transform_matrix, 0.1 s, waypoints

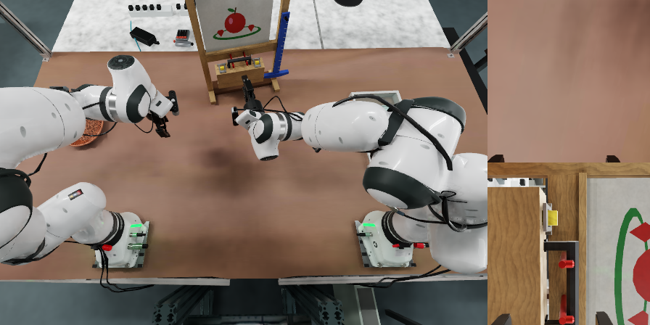R 570 21 226, 97 25 1, -2 3 100, 60. L 399 354 154, 0 0 -100, -97 -23 0, 71. Camera -58 18 928, 36 1 -93, 0 -100 -1
right matrix: -0.251 -0.021 0.968 0.570 0.968 0.026 0.251 0.021 -0.030 0.999 0.014 0.226; gripper: 0.060
left matrix: 0.227 -0.974 0.001 0.399 -0.974 -0.227 0.003 0.354 -0.003 -0.002 -1.000 0.154; gripper: 0.071

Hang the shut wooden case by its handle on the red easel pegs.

right matrix: -0.235 -0.046 0.971 0.566 0.972 -0.006 0.235 0.017 -0.005 0.999 0.047 0.235
left matrix: 0.230 -0.973 0.002 0.399 -0.973 -0.230 -0.002 0.354 0.003 -0.001 -1.000 0.154; gripper: 0.070
